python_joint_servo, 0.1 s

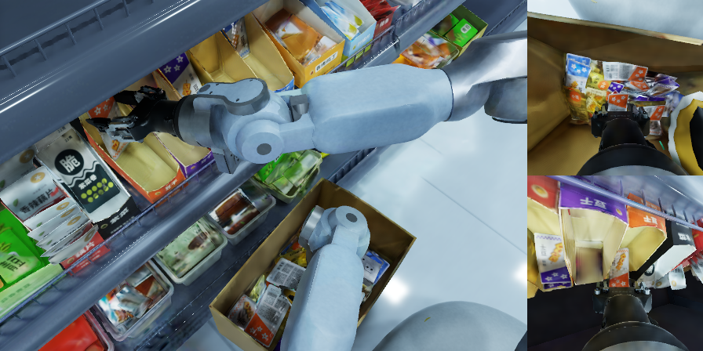R joints -4 85 -42 65 -114 9 -32, 745 163 646, 87 38 -31, -38 92 8, 57. L joints 24 -75 51 -70 61 -8 65, 374 17 254, 10 3 -99, -28 96 0, 58. Camera 228 291 1179, 38 -37 -85, -69 -72 0
right.servo_j([-0.070, 1.484, -0.735, 1.128, -1.993, 0.149, -0.555])
right.gripper.move(0.057)
left.servo_j([0.420, -1.304, 0.897, -1.230, 1.056, -0.133, 1.140])
left.gripper.move(0.058)

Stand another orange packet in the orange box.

right.servo_j([-0.070, 1.484, -0.735, 1.128, -1.993, 0.150, -0.554])
right.gripper.move(0.052)
left.servo_j([0.423, -1.306, 0.897, -1.229, 1.057, -0.131, 1.135])
left.gripper.move(0.052)
